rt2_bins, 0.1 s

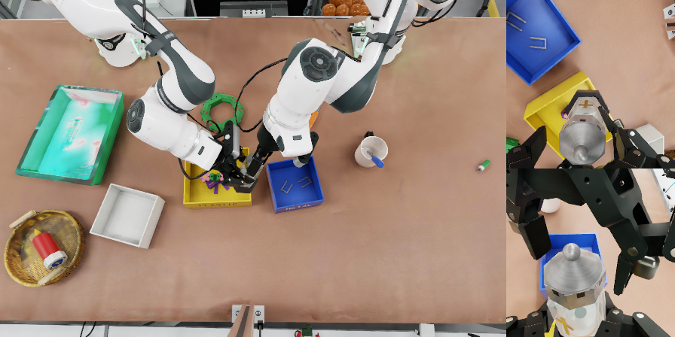R 591 9 230, 10 65 -75, 98 5 17, 55. L 583 33 280, 18 -29 -94, 85 -43 30, 79. Camera 860 33 1039, -32 -1 -95, 0 100 -1

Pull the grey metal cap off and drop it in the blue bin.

0 128 128 128 128 128 128 212 128 128 128 128 128 128 38
